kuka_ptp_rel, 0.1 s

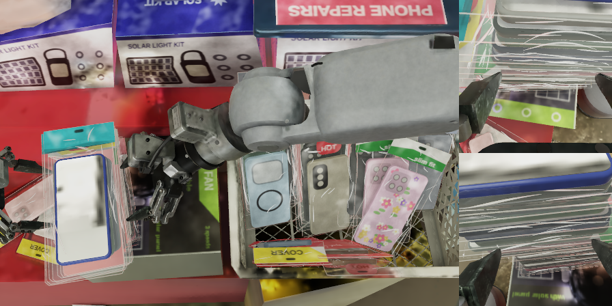R joints -132 -63 93 106 90 -19 -14, 391 174 405, 1 73 -68, 100 -1 0, 88. L joints 103 20 -57 -92 -59 -7 70, 407 292 404, 0 -68 -73, -100 0 0, 88. Camera 117 62 1123, 39 -8 -92, -21 -98 0

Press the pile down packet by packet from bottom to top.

R: PTP_REL {A1 0.74, A2 1.27, A3 -0.06, A4 0.89, A5 -0.09, A6 -0.26, A7 -0.64}
L: PTP_REL {A1 -1.60, A2 -0.64, A3 0.17, A4 -0.01, A5 1.02, A6 1.15, A7 1.34}
